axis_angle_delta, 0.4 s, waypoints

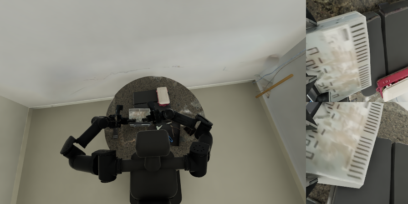R 353 37 143, 17 39 -90, 29 -89 -34, 75. L 353 169 137, 22 -61 -76, -31 -78 54, 79. Camera 14 -14 1385, 37 0 -93, -5 -100 -2

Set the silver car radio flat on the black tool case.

right position: 5.9 -1.3 1.0; rotation: 0.54 -0.16 0.83 3.0; gripper: 7.2
left position: 4.9 -3.2 1.0; rotation: -0.75 -0.04 0.66 2.9; gripper: 7.6
